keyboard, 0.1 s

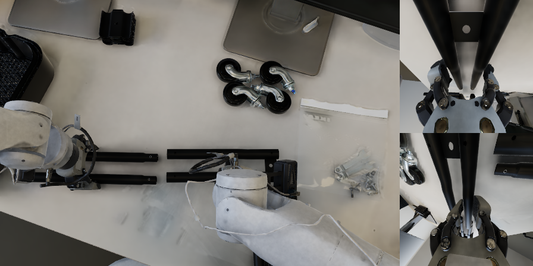R 61 840 162, 1 93 36, 0 36 -93, 22. L -242 879 190, 19 98 -1, 1 1 100, 78. Camera 898, 0 96 30, 100 0 0

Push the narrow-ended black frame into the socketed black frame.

R> f4 s1 x22 L> f1 x41
